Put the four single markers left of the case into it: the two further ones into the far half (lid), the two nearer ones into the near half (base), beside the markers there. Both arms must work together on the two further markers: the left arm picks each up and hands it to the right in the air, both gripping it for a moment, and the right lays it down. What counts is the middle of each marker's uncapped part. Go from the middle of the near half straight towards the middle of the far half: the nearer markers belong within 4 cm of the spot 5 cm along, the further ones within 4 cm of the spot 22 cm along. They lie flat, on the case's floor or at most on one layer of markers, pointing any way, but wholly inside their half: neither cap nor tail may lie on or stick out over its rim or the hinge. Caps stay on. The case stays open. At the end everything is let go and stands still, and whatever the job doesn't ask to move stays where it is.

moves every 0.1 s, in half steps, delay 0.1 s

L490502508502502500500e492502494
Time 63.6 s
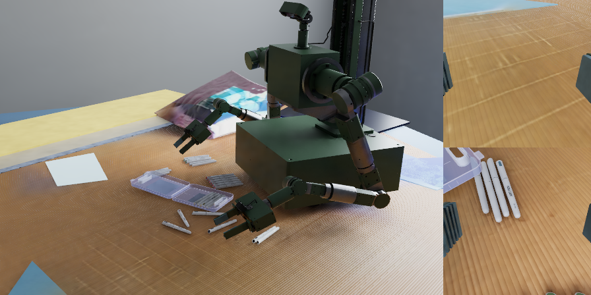C520 R445691780427561470463501593086e565681840 L495687589412534468465500594086e632684637

L463510523506508498500e472508479
L427518550512518494500e439516459
L398520580516528488500e409518438
L380518603514536484500e384514421
L377514621511544478500e364502411
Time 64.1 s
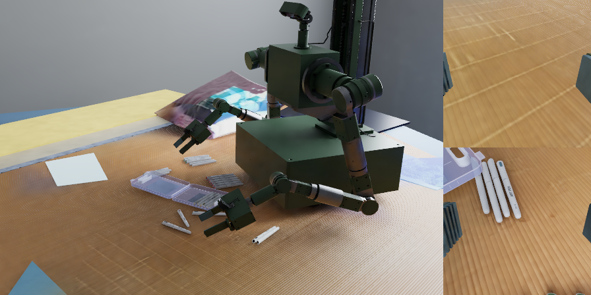C520 R445691780427561470463501593086e564681840 L472692610412547494489491599086e612684624

L391512628505550472500e352486403
L411510622497554468500e346468396
L438510605489554464500e346448396
L466508573483550462500e354430401
L489504540477546461500e368418407
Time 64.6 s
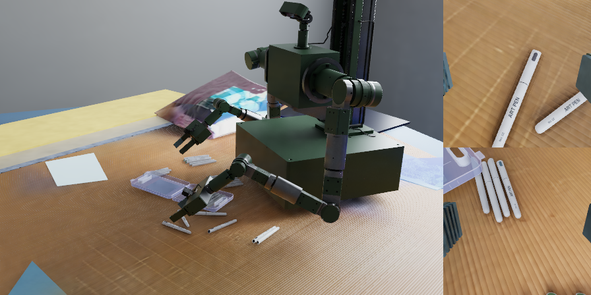C520 R445691780427561470463501593086e565681840 L456696637435571526531494595086e580676602

L504500506475540461500e384410419
L514496480475532465500e406410432
L519490468477522471500e427420444
L517488466483514478500e449436461
L511490476490508486500e471462477
